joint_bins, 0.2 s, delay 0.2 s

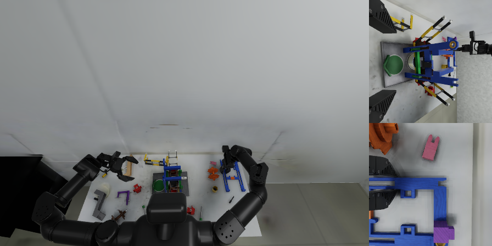R joints -92 -57 109 -67 -126 66 -25, 463 -420 15, 0 0 -100, 0 -100 0, 24. L joints 102 96 97 -105 53 4 -70, 383 224 216, -3 -82 -57, -100 4 0, 107. Camera -91 -56 1232, 67 -3 -74, -2 -100 2

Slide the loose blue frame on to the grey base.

118 124 127 125 118 138 117 0 128 128 128 128 128 128 128 251
